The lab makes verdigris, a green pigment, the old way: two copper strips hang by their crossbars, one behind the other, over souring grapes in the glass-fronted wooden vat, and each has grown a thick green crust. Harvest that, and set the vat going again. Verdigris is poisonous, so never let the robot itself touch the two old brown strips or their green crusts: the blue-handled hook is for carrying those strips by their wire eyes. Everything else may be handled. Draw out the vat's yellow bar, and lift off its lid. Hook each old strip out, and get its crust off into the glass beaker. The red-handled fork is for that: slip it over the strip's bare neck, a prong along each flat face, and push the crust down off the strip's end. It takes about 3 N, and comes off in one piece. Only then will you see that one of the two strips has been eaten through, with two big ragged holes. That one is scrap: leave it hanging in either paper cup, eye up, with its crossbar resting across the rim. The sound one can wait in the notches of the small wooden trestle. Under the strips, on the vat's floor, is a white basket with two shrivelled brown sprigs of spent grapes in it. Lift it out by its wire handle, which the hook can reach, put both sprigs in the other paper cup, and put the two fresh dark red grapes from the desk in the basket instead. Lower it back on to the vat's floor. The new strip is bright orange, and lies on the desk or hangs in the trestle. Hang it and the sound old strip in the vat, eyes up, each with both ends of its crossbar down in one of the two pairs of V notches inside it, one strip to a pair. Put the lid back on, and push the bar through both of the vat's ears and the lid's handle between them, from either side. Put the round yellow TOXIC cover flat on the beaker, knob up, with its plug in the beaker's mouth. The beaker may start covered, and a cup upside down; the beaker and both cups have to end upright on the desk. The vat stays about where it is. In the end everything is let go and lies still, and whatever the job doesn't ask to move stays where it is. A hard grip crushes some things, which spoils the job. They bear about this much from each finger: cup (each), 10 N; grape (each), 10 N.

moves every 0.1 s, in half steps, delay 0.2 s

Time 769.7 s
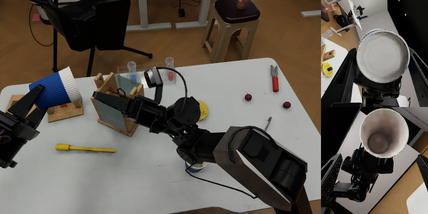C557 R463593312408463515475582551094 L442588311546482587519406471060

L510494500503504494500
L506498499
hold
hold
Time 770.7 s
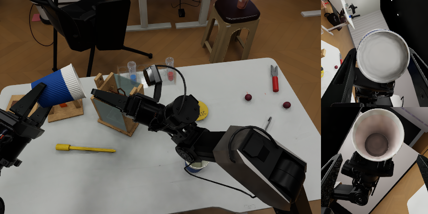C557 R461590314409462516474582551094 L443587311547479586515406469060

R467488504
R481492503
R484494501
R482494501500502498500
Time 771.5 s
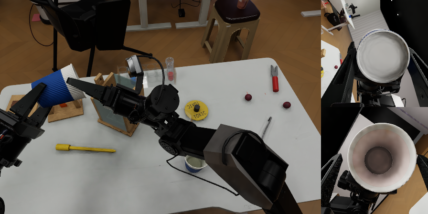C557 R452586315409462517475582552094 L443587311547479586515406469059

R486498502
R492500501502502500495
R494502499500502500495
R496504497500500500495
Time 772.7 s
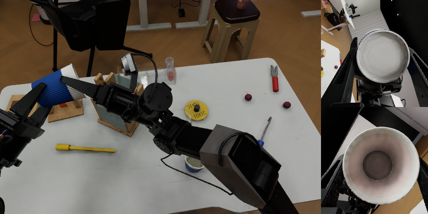C557 R449585316409462517476582552077 L443587311547479586515406469059

R500500500500500500495
R500500500500500500495
hold
hold
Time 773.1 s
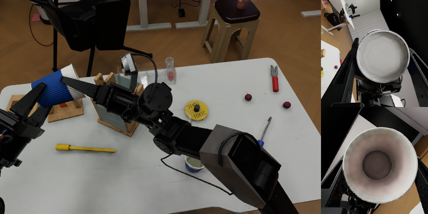C557 R449586316409462517476582552072 L443587311547479585515406468059

hold
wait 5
L500500500500500500527
L500498500500500500527
L500500500500500500514
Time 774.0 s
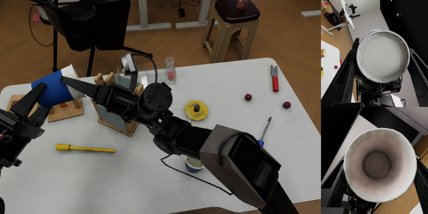C557 R449586316409462517476582552071 L443587311547479585515406468077

hold
hold
hold
hold
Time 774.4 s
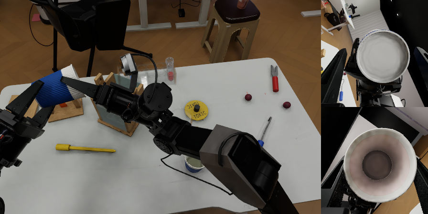C557 R449586316409462517476582552071 L443587311547479585515406468085

L487504480
L477510457
L467512446
L467508442
R527488496502506490500 L477506466
R554476495502514478500 L490502488
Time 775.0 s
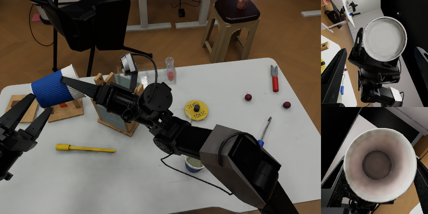C557 R449586316409462517476582552071 L439590302548480585514406469085

R562462494501514482500
R558462492505514481500
R550490490505518470500
R533518485504516464500
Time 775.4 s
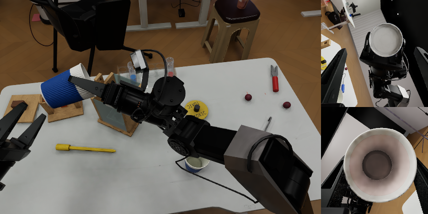C557 R459582314406478526496583556071 L438590301548479586515406469085

R519528481506512465500
R504540476506508465500
R492550474508506465500
R482558473508504465500
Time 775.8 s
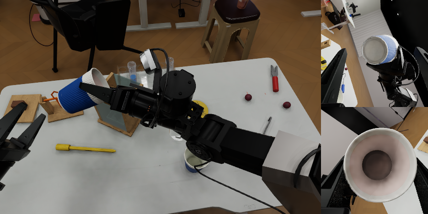C557 R463589312406499534520578559071 L437590301547479586515406469085

R478562474508502465500
R483540481506500479500
R481546482506498479500
R479558482509498473500
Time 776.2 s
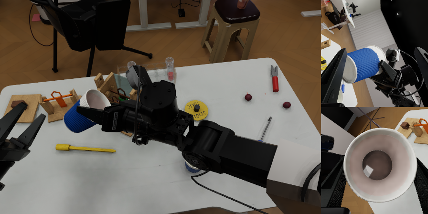C557 R459600307409518537538569562071 L437590301547479586515406469085

R479552482506498477500
R479554482506496477500
R479558480509496473500
R481552482508496479500
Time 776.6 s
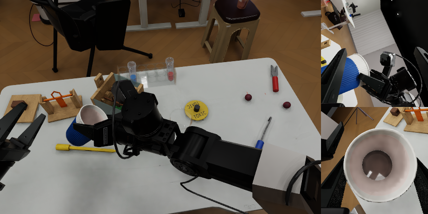C557 R456610305412531537548557566071 L437590301547479586515406469085

R479556480508494477500
R481562481509492473500
R483552481506492479500
R487556482508492477500
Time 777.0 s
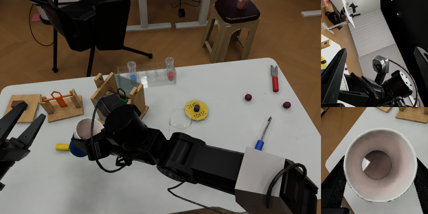C557 R452623300418545535554542572071 L437590301547479586515406469085

R487562482511490471500
R489548484508492479500
R491552482508492479500
R495562479513488472500
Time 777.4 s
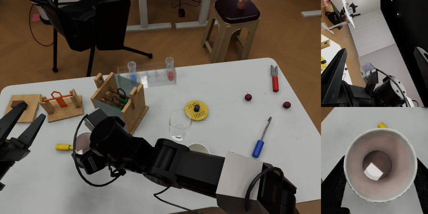C557 R450634297425556534556528578071 L437590301547479586515406469085

R495540483507490481500
R499546484505490481500
R505548485510488475500
R504536487507492481500
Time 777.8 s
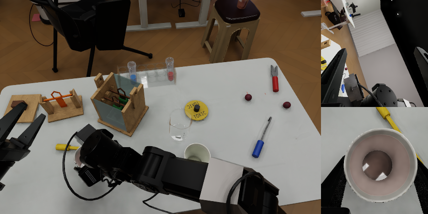C557 R450644294432565532553514584071 L437590301547479586515406469085

R500534486504492487500
R504530490506492487500
R505530493506494487500
R506526491504494489500
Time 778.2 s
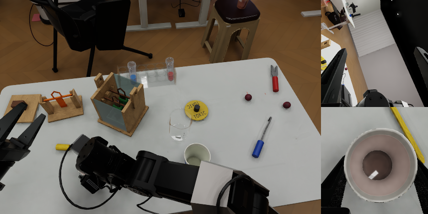C557 R451650292437571532549504587071 L437590301547479586515406469085

R503516494503496494500
R500512498
R500512500
R500516498
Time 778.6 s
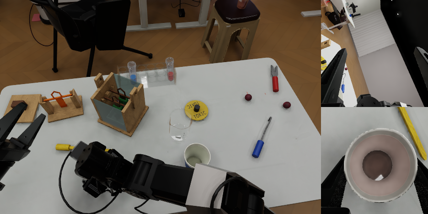C557 R451653291439572532547501588071 L437590301547479586515406469085

R500516498
R500516500
R502514500
R502508500
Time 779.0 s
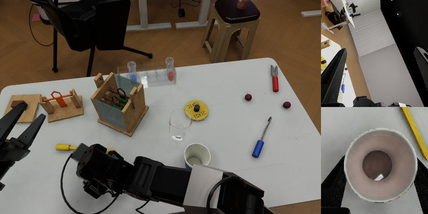C557 R451656291439572532547501588071 L437590301547479586515406469085

hold
hold
hold
R502502500500500498522
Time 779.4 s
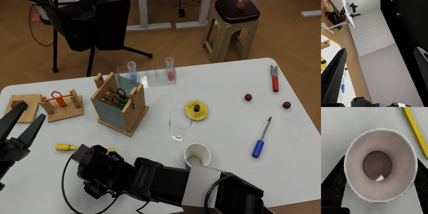C557 R450656291438572532547501588071 L437590301547479586515406469085

R502502500500500498522
R500500500500500498512
hold
hold
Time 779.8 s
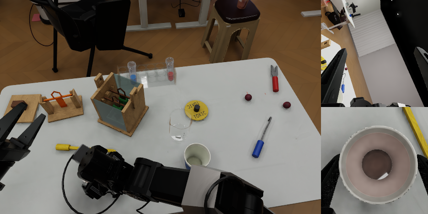C557 R451657291440573532547501588092 L437590301547479586515406469085

hold
hold
R515464492
R533428487498502500500
R560404492494516501500
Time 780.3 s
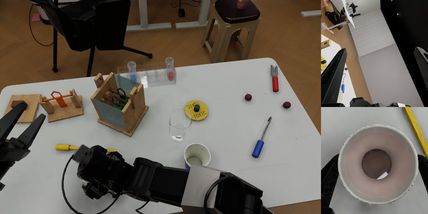C557 R453656290442575531547500588092 L437590301547479586515406469085

R577398499491528505500
R595414504490532500500
R602430507488536498500
R591446514488532498495
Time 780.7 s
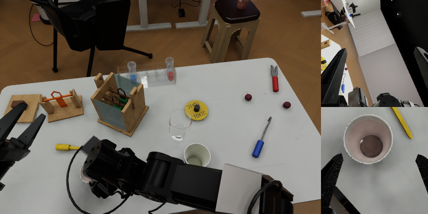C557 R466640288446576536560505580092 L437590301547479586515406469085

R579458513490526498495
R573466514492524499495
R547478508494516499495
R549480510494516499495
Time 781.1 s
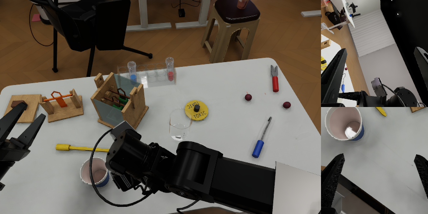C557 R482631290455580540575509566087 L437590301547479586515406469085

R563478513492522499495
R576474517490526498495
R551480511494516501495
R551486511494516499495
